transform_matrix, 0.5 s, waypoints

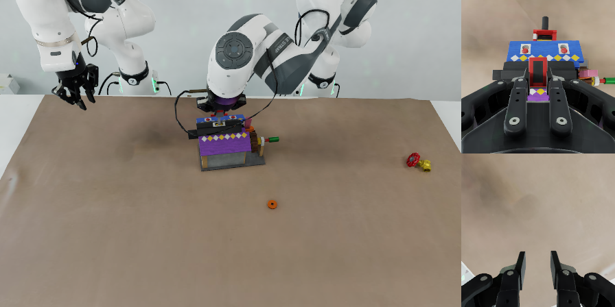R 441 -414 252, 0 -1 -100, 86 -51 1, 32. L 444 -38 228, -45 -8 -89, -13 99 -2, 23. Camera 1073 -34 853, -60 3 -80, 2 100 3
right matrix: 0.514 0.858 0.003 0.441 0.858 -0.514 -0.008 -0.414 -0.005 0.007 -1.000 0.252; gripper: 0.032
left matrix: -0.882 -0.133 -0.452 0.444 -0.109 0.991 -0.078 -0.038 0.459 -0.019 -0.888 0.228; gripper: 0.023

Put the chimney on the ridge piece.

right gripper: 0.031
left matrix: -0.883 -0.129 -0.452 0.443 -0.104 0.991 -0.080 -0.035 0.459 -0.024 -0.888 0.225; gripper: 0.000
